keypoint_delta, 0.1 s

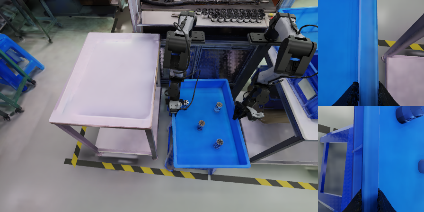R 408 863 410, -48 73 -48, -84 -54 0, 15. L 55 866 439, -5 79 -61, -100 -5 2, 20. Camera 607, -3 87 50, 100 3 0

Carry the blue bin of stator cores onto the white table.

R500483502488493500513508499 L501485504519505505478504506
